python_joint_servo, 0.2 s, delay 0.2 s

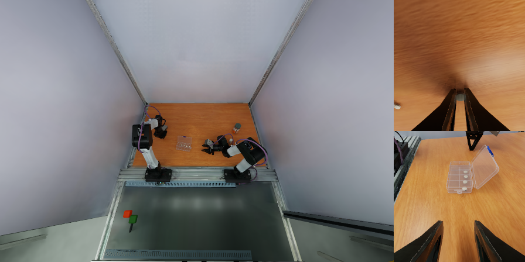R joints 32 92 16 41 -43 -25, 202 -45 60, 15 90 -42, 98 -17 -2, 36. L joints 3 111 67 -48 0 15, 322 323 13, -4 1 -100, -21 -98 0, 10. Camera -162 6 967, 50 0 -86, 0 -100 0
right.servo_j([0.560, 1.608, 0.281, 0.716, -0.746, -0.433])
right.gripper.move(0.036)
left.servo_j([0.061, 1.930, 1.166, -0.840, -0.003, 0.267])
left.gripper.move(0.010)

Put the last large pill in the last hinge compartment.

left.servo_j([0.018, 1.717, 1.049, -0.832, 0.000, 0.216])
left.gripper.move(0.006)
